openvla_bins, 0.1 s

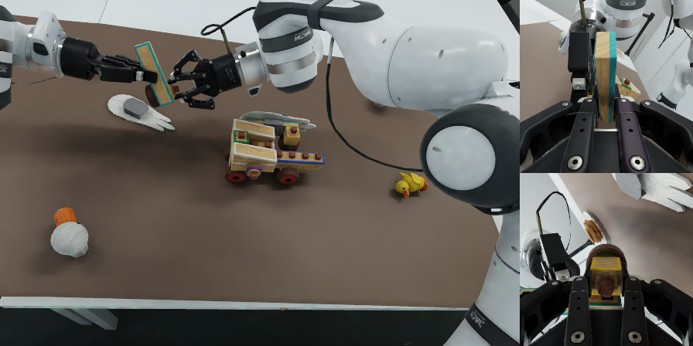R -204 -183 758, -96 29 4, 27 83 49, 32. L -224 -201 703, 96 18 21, 10 49 -87, 16. Camera 714, 16 -52 -84

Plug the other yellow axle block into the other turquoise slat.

128 128 128 128 128 128 0 128 128 128 128 128 128 0
